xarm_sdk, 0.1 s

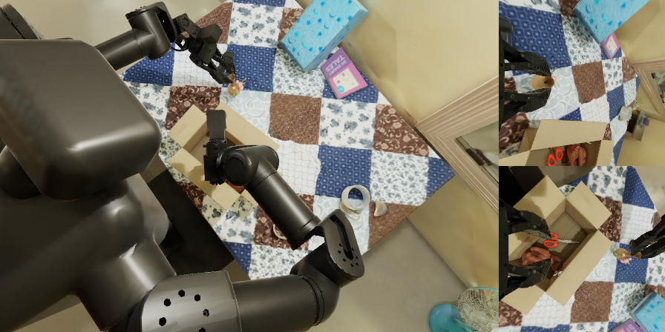R 233 27 185, 21 25 -95, 81 -58 2, 44. L 416 246 132, 32 -60 -73, -86 -51 4, 23. Camera 159 -190 1087, 12 15 -98, 79 -61 0
right.set_servo_cartesian([232.7, 27.2, 185.2, 178.6, -18.9, 54.7])
right.set_gripper_position(394)
left.set_servo_cartesian([415.5, 246.3, 131.7, 176.6, -42.8, -57.1])
left.set_gripper_position(209)

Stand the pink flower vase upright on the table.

right.set_servo_cartesian([219.3, 35.8, 161.8, 179.8, -13.4, 52.3])
right.set_gripper_position(336)
left.set_servo_cartesian([416.3, 247.3, 112.5, 176.3, -42.7, -56.8])
left.set_gripper_position(0)
